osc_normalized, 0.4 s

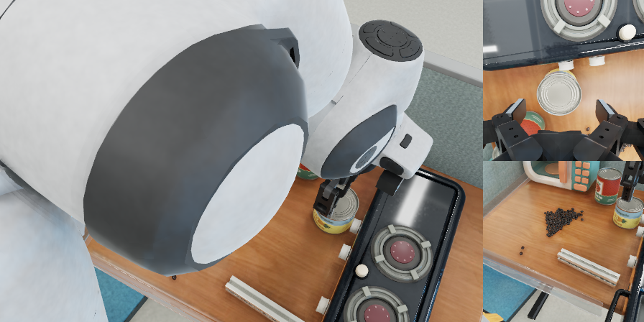R 449 -99 98, 0 1 -100, -99 10 0, 85. Camera 10 -169 851, 46 26 -85, 49 -87 0

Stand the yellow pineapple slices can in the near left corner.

[0.007, -0.004, -0.042, -0.004, 0.003, -0.002, -1.00]
